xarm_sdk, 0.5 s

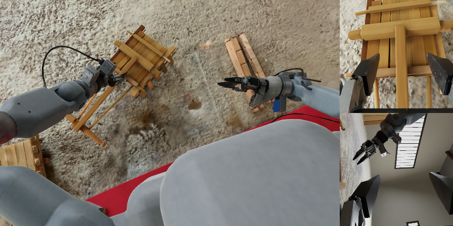R 315 -206 328, 34 92 19, -14 -15 98, 66. L 531 138 192, 44 -55 -71, -83 -55 -9, 61. Camera 108 58 1191, 18 -6 -98, -31 -95 0
right.set_servo_cartesian([315.0, -205.8, 327.6, 79.2, 4.5, 159.0])
right.set_gripper_position(550)
left.set_servo_cartesian([531.3, 138.0, 192.5, -172.4, -44.5, -61.8])
left.set_gripper_position(511)

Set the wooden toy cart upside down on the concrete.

right.set_servo_cartesian([314.9, -205.8, 327.6, 79.3, 4.5, 159.0])
right.set_gripper_position(556)
left.set_servo_cartesian([530.0, 139.2, 190.5, -172.4, -44.3, -61.8])
left.set_gripper_position(521)
